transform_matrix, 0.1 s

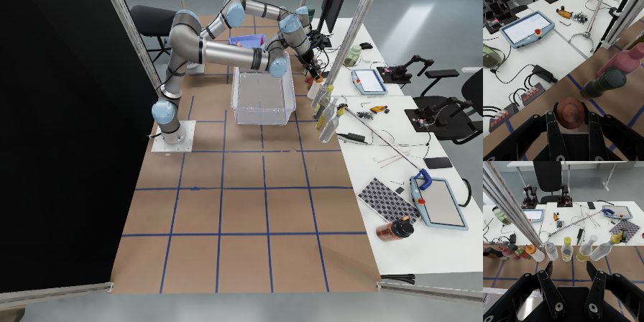R 823 -212 332, 64 0 -77, 1 -100 0, 75. L 943 314 86, 37 -30 -88, -64 -77 -1, 50. Camera 436 -1116 995, -1 49 -87, 100 0 -1
right matrix: 0.770 0.013 0.638 0.823 0.013 -1.000 0.004 -0.212 0.638 0.005 -0.770 0.332; gripper: 0.075
left matrix: 0.679 -0.636 0.366 0.943 -0.563 -0.771 -0.296 0.314 0.471 -0.005 -0.882 0.086; gripper: 0.050

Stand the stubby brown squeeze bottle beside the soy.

right matrix: 0.771 0.013 0.637 0.823 0.013 -1.000 0.004 -0.212 0.637 0.005 -0.771 0.332
left matrix: 0.680 -0.637 0.363 0.942 -0.563 -0.771 -0.297 0.314 0.469 -0.003 -0.883 0.074; gripper: 0.010
